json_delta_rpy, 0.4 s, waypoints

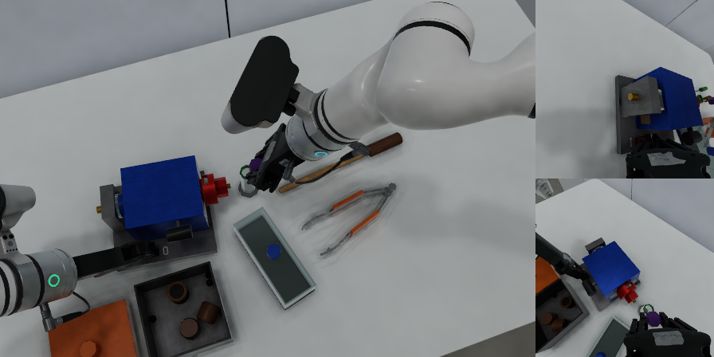R 434 -19 94, 27 33 -91, 76 -65 0, 21. L 388 159 29, 22 -58 -78, -9 -81 58, 0. Camera 170 53 679, 38 -12 -92, -30 -95 0

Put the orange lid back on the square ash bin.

{"right": {"position": {"x": 0.3, "y": -0.1, "z": 0.2}, "rotation": {"roll": 0.0, "pitch": -0.1, "yaw": -0.1}, "grip": 0.17}, "left": {"position": {"x": -8.5, "y": 21.2, "z": 54.4}, "rotation": {"roll": 3.6, "pitch": -3.0, "yaw": -5.8}}}
